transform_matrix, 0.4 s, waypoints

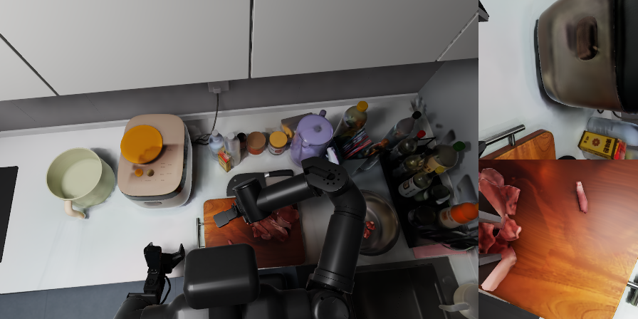R 327 -87 112, 0 0 -100, 93 36 0, 33. L 256 229 110, 81 -12 -57, -15 -99 -1, 107. Camera 65 -45 1342, 38 -3 -93, -10 -99 -1
right matrix: -0.358 0.934 0.000 0.327 0.934 0.358 -0.002 -0.087 -0.002 -0.001 -1.000 0.112; gripper: 0.033
left matrix: 0.564 -0.149 0.812 0.256 -0.094 -0.989 -0.116 0.229 0.820 -0.011 -0.572 0.110; gripper: 0.107

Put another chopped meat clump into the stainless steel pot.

right matrix: 0.005 1.000 -0.003 0.298 1.000 -0.005 0.000 -0.241 0.000 -0.003 -1.000 0.137; gripper: 0.031
